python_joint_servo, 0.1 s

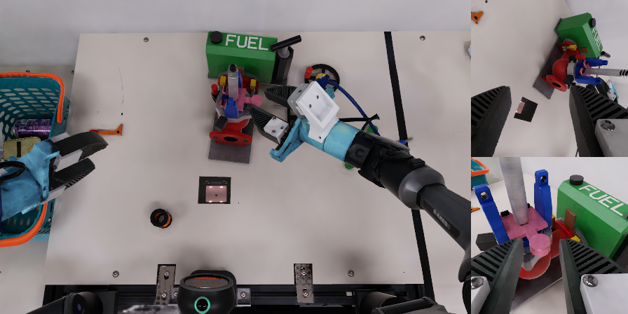R joints 10 96 -41 -62 -42 38, 383 -66 133, 58 72 -38, 78 -63 0, 33. L joints 23 56 -42 -51 62 5, 258 219 208, 61 -48 -63, 33 -57 75, 57. Camera 106 -15 709, 28 1 -96, 0 -100 -1
right.servo_j([0.174, 1.673, -0.715, -1.089, -0.733, 0.658])
right.gripper.move(0.033)
left.servo_j([0.401, 0.974, -0.725, -0.883, 1.089, 0.084])
left.gripper.move(0.057)

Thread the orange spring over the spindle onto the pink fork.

right.servo_j([0.157, 1.637, -0.693, -1.117, -0.750, 0.679])
left.gripper.move(0.058)
